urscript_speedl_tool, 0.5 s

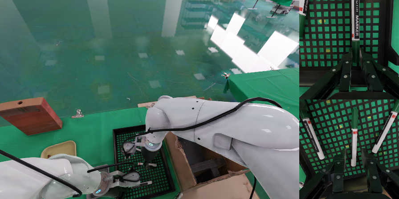R 30 698 199, -7 100 0, 5 1 100, 29. L -56 753 92, 28 96 6, 22 0 -98, 14. Camera 778, 6 75 65, 100 -7 0

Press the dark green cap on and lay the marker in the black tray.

speedl(in_tool([-0.001, 0.003, 0.011, -0.02, -0.01, -0.01]), a=5) # right
rq_move(174) # right
speedl(in_tool([-0.003, -0.001, 0.006, 0.00, 0.00, 0.00]), a=5) # left
rq_move(255) # left
